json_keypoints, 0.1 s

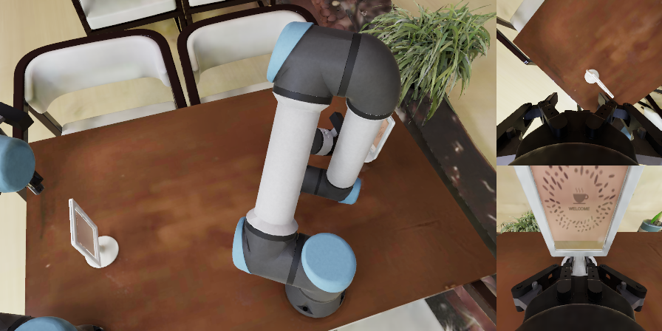R 338 -570 54, 1 -86 -51, -100 0 -1, 23. L 321 285 303, -2 0 -100, -68 -74 2, 85. Camera -188 -54 976, 51 -16 -84, -29 -96 0
{"right": {"points": [337.4, -466.3, 114.6, 359.8, -569.7, 54.0, 316.4, -569.8, 53.7]}, "left": {"points": [323.9, 285.6, 423.2, 285.6, 246.3, 304.3, 356.5, 323.7, 302.2]}}

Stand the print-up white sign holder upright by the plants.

{"right": {"points": [335.2, -467.8, 113.5, 345.7, -571.2, 52.6, 325.7, -571.3, 52.7]}, "left": {"points": [323.9, 285.6, 423.2, 285.6, 246.3, 304.2, 356.4, 323.8, 302.2]}}
